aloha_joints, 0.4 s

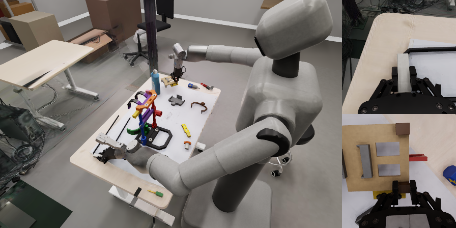R joints 65 37 -62 -41 129 44 -68, 570 -449 89, 17 -21 -96, -66 -75 5, 18. L joints -48 25 78 -49 -81 -4 31, 668 279 16, 85 18 -49, 20 -98 -1, 18. Camera 95 614 844, 32 -65 -69, -90 -44 0
[-0.838, 0.428, 1.356, -0.852, -1.406, -0.071, 0.544, 0.25, 1.137, 0.648, -1.089, -0.719, 2.260, 0.762, -1.187, 0.25]

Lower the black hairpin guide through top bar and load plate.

[-0.865, 0.495, 1.348, -0.982, -1.418, -0.022, 0.606, 0.00, 1.050, 0.847, -1.058, -1.133, 2.328, 0.704, -1.258, 0.00]
